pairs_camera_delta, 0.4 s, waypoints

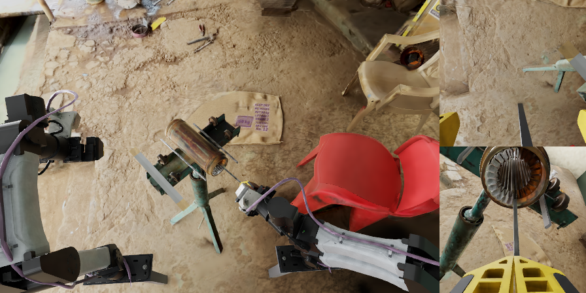R 77 125 794, -58 -52 63, 56 -82 -16, 0. L -390 15 686, -2 11 99, 100 -7 2, 94. Camera 1583, -1 -52 -86

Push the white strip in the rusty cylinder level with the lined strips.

R: position x=-4 y=-5 z=-1 rotation rx=+0.7 ry=-1.2 rz=+0.3 | L: position x=+0 y=+0 z=+0
